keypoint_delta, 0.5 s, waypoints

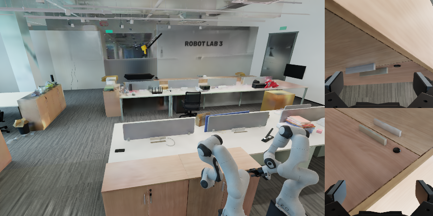R 934 1310 1385, -67 64 36, -72 -68 -14, 85. L 549 1327 1326, 55 51 67, 59 -80 12, 85. Camera 1750, 0 37 93, 100 0 0

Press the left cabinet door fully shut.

R500500500503503501497497499 L503489489505493498502502500
